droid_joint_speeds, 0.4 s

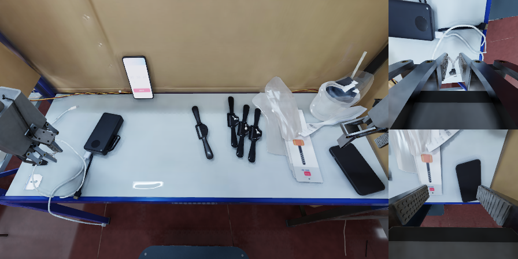R joints -61 79 119 -106 20 141 -1, 445 -419 120, -3 -1 -100, 0 -100 1, 81. L joints 39 94 -80 -94 -24 137 55, 427 360 95, 0 13 -99, -99 12 1, 20. Camera 232 -21 545, 51 2 -86, 1 -100 -2

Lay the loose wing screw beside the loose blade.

[0.00, 0.00, 0.00, 0.00, 0.00, 0.00, 0.00, 0.00, 0.06, 0.00, -0.10, -0.12, 0.11, 0.13, -0.12, 0.79]
